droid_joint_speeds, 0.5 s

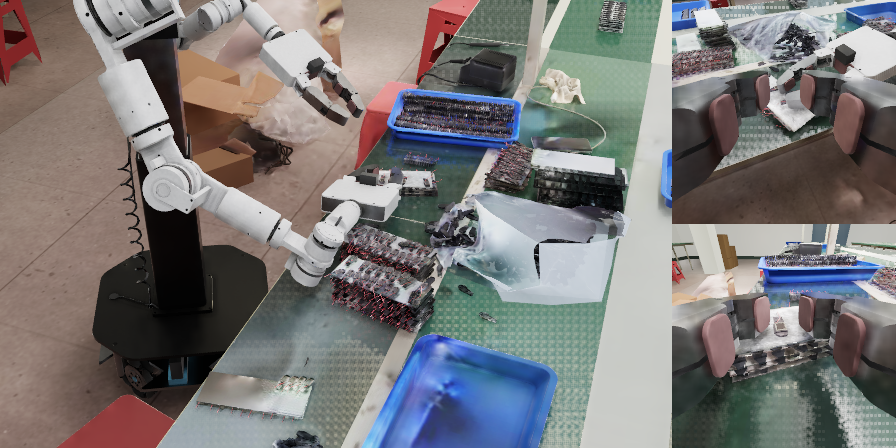R joints 114 -64 -87 -36 104 83 -114, 565 -245 49, 44 87 -22, 89 -45 -2, 40. L joints -81 -102 160 -113 28 59 -13, 491 -156 171, 58 -67 -46, -77 -64 -4, 45. Torso joints 329. Base. Camera 203 -2036 1131, 11 82 -56, 99 -13 0

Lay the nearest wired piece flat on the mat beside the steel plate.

[0.02, 0.00, -0.01, 0.04, -0.01, 0.01, -0.03, 0.60, 0.00, 0.00, 0.00, 0.00, 0.00, 0.00, 0.00, 0.54, 0.000, 0.000, 0.000, 0.000]
